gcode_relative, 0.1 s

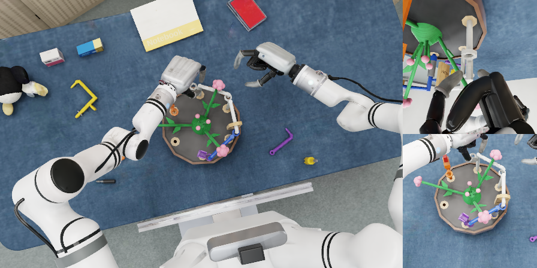R 439 -133 188, -27 91 -31, 93 33 18, 47, tips -23 95 124, -38 135 140, -30 83 79, -44 83 63, -60 81 54. L 447 -9 151, -37 -60 -71, 86 -52 0, 23, tips 17 98 119, 42 120 139, 32 81 77, 43 81 61, 56 86 48. Camera 225 42 1008, 10 -2 -99, -24 -97 0

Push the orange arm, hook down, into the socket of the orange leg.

T1 G91 G1 X0.0 Y0.0 Z0.0 A0.0 B0.0 C0.0 S53.0
T2 G91 G1 X0.7 Y1.9 Z5.0 A0.0 B0.0 C0.0 S29.7
